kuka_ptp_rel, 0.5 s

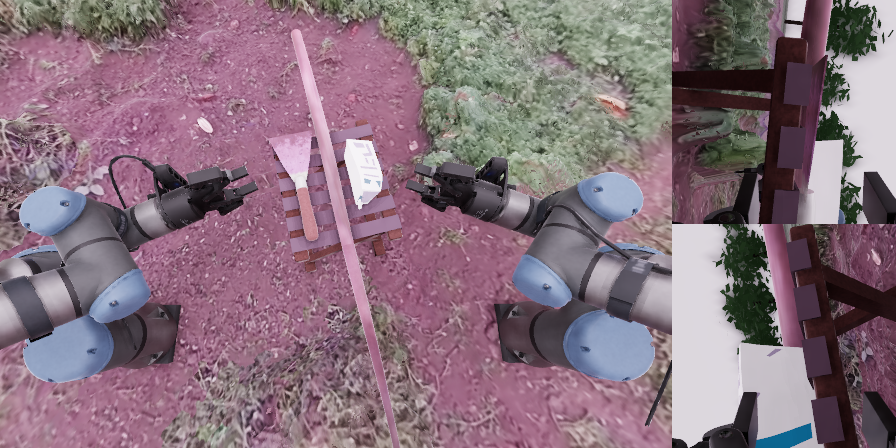R joints -39 -78 -146 -135 252 -82, 323 -160 224, 37 93 0, -14 6 -99, 53. L joints 39 -106 149 -43 -257 82, 319 185 222, 42 -91 1, 11 6 99, 54. Camera 74 3 750, 27 0 -96, 0 -100 0

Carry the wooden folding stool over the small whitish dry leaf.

R: PTP_REL {A1 2.43, A2 0.26, A3 -0.75, A4 0.48, A5 3.71, A6 -3.11}
R: GRIP(52.8)
L: PTP_REL {A1 -2.59, A2 -0.59, A3 0.63, A4 0.19, A5 -3.40, A6 2.23}
L: GRIP(53.2)
